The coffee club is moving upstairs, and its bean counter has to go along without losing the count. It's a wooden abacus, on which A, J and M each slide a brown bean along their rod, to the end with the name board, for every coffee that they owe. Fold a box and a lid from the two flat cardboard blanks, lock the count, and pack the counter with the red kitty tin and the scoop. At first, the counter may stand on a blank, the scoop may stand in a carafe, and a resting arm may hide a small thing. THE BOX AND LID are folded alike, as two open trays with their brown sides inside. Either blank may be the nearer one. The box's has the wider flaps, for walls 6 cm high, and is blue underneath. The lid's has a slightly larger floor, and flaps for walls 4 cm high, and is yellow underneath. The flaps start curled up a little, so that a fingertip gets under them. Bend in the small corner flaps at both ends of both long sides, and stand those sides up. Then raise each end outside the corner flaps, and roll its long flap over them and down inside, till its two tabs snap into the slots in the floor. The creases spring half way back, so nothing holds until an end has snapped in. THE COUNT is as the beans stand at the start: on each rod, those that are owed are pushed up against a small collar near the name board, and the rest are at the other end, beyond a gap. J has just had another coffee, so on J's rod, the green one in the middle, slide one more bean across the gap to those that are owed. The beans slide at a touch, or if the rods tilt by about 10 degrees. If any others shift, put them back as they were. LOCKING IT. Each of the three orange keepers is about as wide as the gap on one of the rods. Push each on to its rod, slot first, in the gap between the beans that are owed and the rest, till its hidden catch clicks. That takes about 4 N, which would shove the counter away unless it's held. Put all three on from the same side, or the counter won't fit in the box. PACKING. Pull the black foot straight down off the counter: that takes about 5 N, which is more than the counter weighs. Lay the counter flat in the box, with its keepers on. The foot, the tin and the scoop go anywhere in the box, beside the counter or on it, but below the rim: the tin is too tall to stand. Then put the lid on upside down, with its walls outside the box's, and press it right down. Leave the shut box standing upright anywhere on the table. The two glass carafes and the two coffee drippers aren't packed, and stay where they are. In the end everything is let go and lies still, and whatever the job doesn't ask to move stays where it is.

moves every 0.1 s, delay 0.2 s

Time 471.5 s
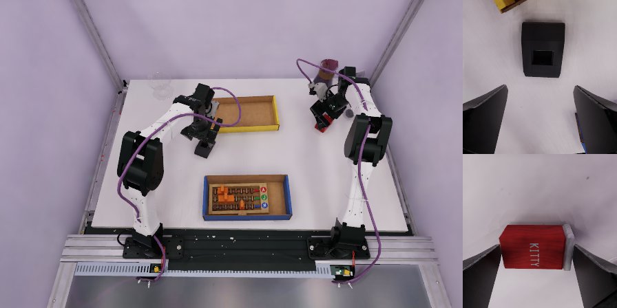C560 R595737426469592524570505571081 L469725394507595531593505463077

R501502500 L503497507502502495500
R501502500 L503497506502502496500
R501502500 L503497504502501497500
R501502500 L503498502
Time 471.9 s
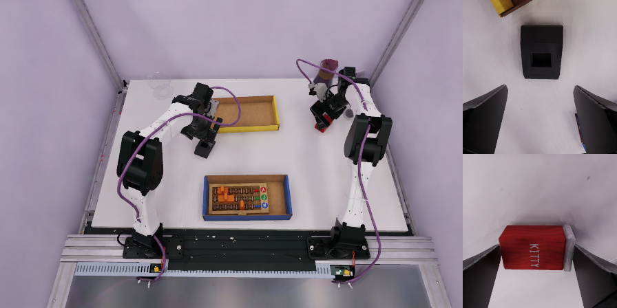C560 R595737426469592524570505571081 L469725396511594531592503461077

R501502500 L502498502
R501502500 L501498501
R501502500 L501498500
R501502500 L501498500
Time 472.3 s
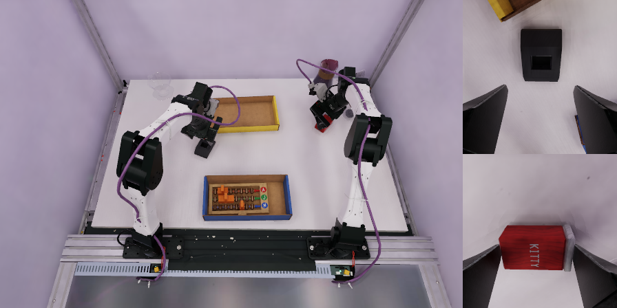C560 R595737426469592524570505571081 L470724396512594532592502461077

R500502500
R500502500
R500502500
R500504500 L501508501
R501506500 L501519502
R501505500500500500476 L500527503
R500505499500500500476 L500531504
R500504498499500500460 L502529507
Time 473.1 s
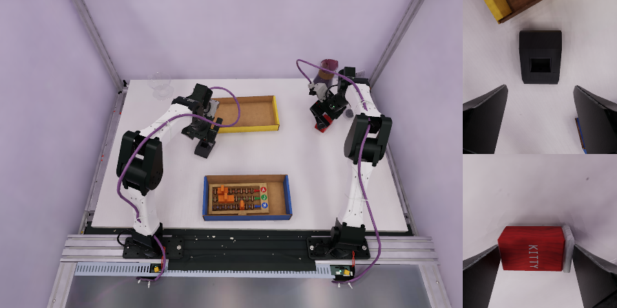C560 R595737426469592525570505571077 L470728396512594532592502461077

R500504498499500500460 L503526508
R500504498499500500460 L504522509
R500504498 L504520509
R496490494499498500490 L502515507
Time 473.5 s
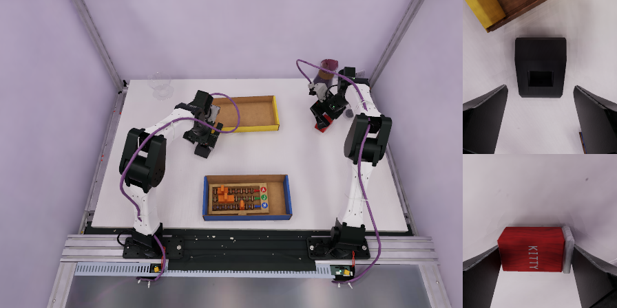C560 R595737426469592525570505571077 L470736397512594532592501461077

R491476490499497500490 L501511503
R490475490499497500490 L500506501
R486462486500496500490 L500504500
R482449482500494500490 L500504500
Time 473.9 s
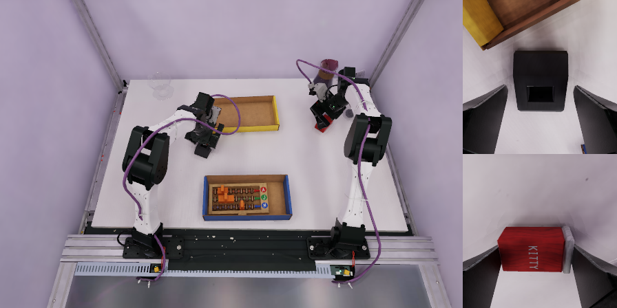C560 R594737426469592524570505572077 L471739399513594533592502461077

R484449483501495500490 L500504499
R482444479504493500490 L500504499
R481444475506491500490 L500504499
R483451475506491500490 L500504499
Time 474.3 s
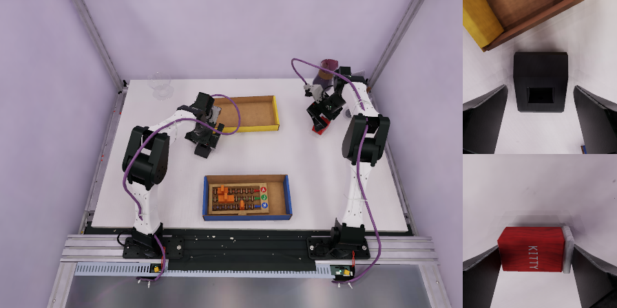C560 R589733421468593518567509574077 L471739399513593533592502461077

R480459471505489501490 L499504499
R477468468504488501490 L499504499
R476475463503487501490 L499504499
R472474463505486502490 L499504499
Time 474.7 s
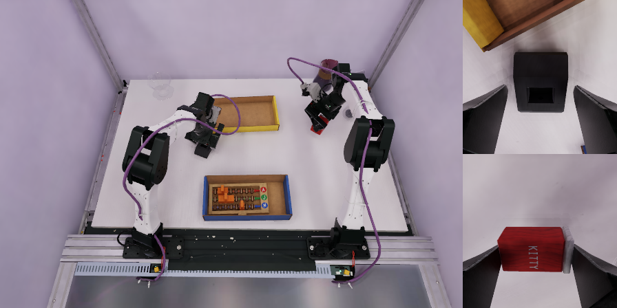C560 R584725412467593516561508579077 L471739399513593533592502461077

R471471466508485502490 L500504499
R472470467508486503490 L499504499
R472471467508486503490 L500504498
R471473467507486504490 L500503499
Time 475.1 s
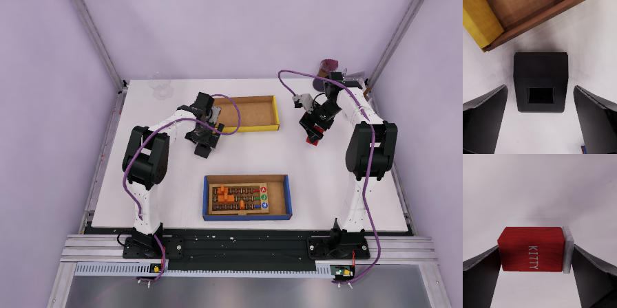C560 R575723399466594510551510585077 L471739399513593533592501461077

R471477466506486504490 L500503499
R470477465506486504490 L500502499
R470478464506486504490 L500502499
R471478464505486504490 L500502499
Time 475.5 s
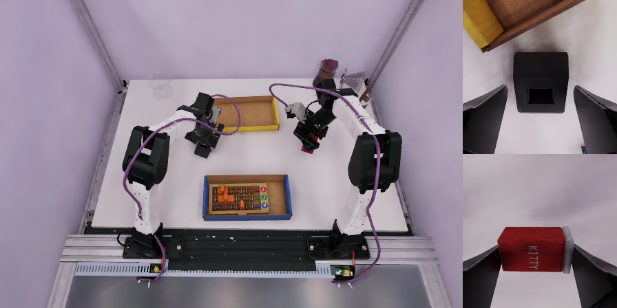C560 R568720388465593507541509591077 L471739399513594533592501461077

R471479463505486504490 L500502499
R471480462504486505490 L500502499
R472482460503487504490 L500502499
R471483460503486505490 L500502499
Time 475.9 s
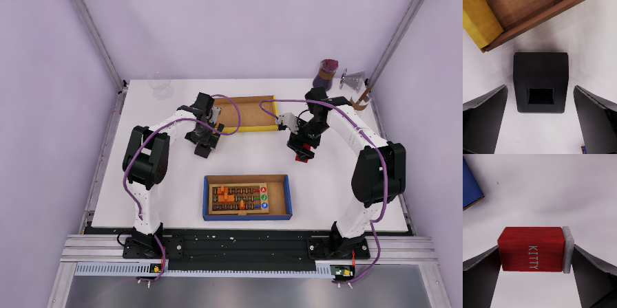C560 R559718376464593504529507595077 L471739399513594533592501461077

R471483459503486504490
R474485462502488504490
R475487462502489504490
R476489461501491504490
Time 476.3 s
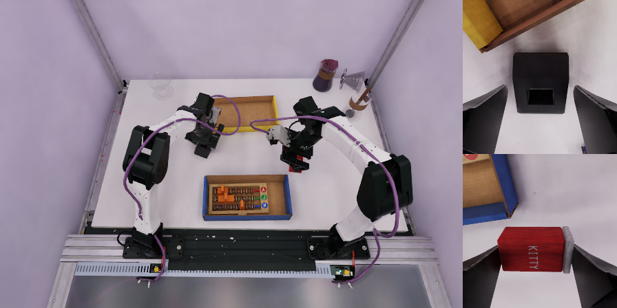C560 R550715365463593500514506599077 L471739399512594533592501461077

R478493462500494503490
R479495467501496503490
R481497473502498503490
R483499477502499503490
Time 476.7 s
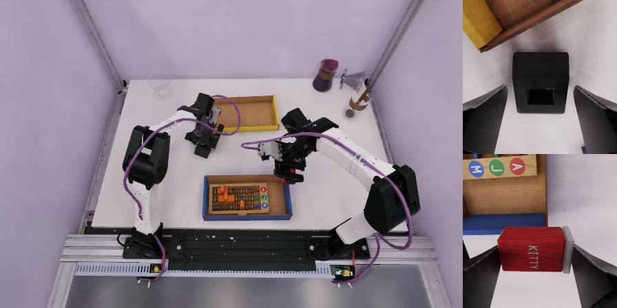C560 R542715353463593495504507600077 L471740399512594532592501461077

R484499480503500503490
R486498484503500503490
R488497487503501503490
R492494494503501503490
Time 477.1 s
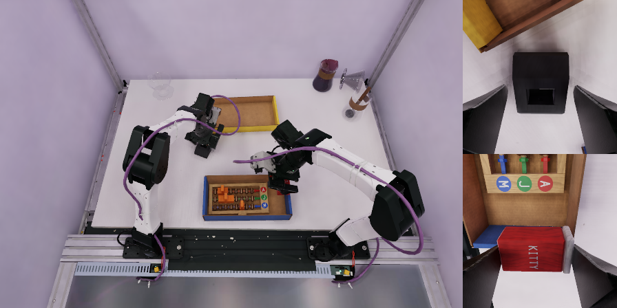C560 R538718345463593493501508600077 L471740399512594532592501461077

R493494495503501503490
R494494496503501503490
R494494494503500503490
R494494493503500503490
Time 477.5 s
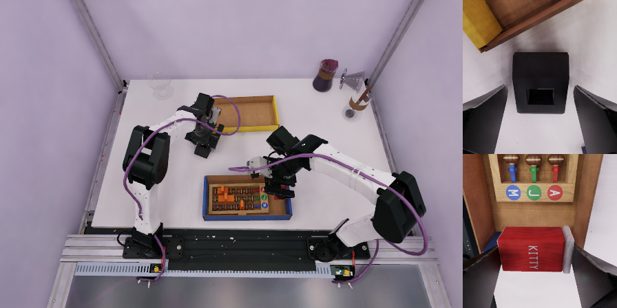C560 R536719343463593493501508600077 L471740399512594532592501461077

R494494494503500503490
R494494494503500503490
R495493496503500503490
R496492499503501503490
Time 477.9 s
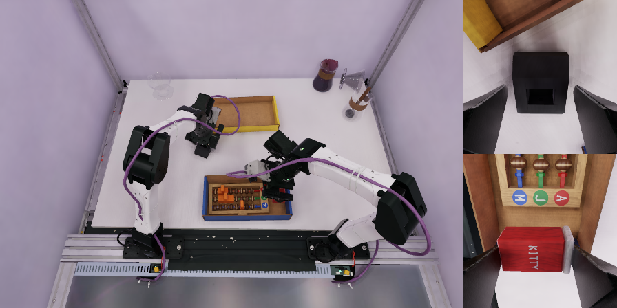C560 R534720340463593493500507600077 L471740399512594532592501461077

R498491501503501503490
R498491501502501503490
R499492501502500503490
R499492501502500503490
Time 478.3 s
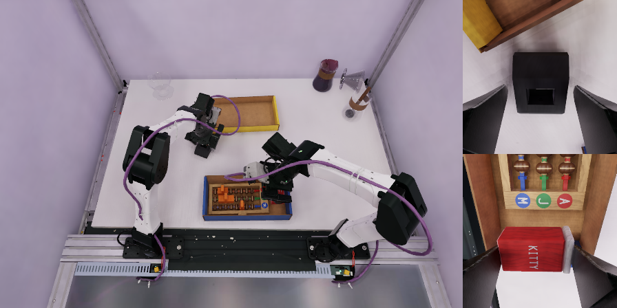C560 R533720339463593493500507600077 L471740399512594532592501461077

R499492501502500503490
R499492501502500503490
R499492501502500503490
R499492501502500503490
R499492501502500503490
R499494501
R499497500
hold
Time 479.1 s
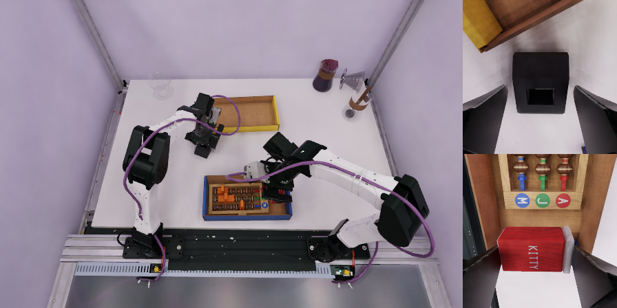C560 R533718340461592495500505600077 L471740399512594532592501461078

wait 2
R500508501
R500517502
R501525502
R500528503
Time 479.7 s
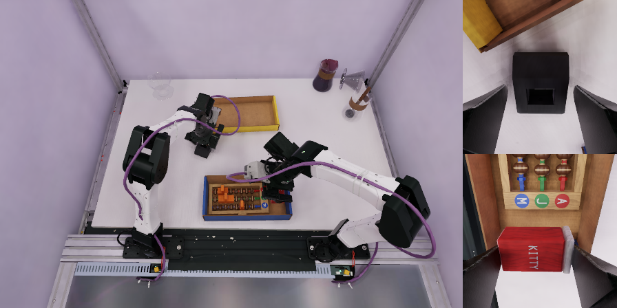C560 R533720339461592495500505600077 L471740399512594532592501461078

R498527505
R497527506
R496525505
R496522504
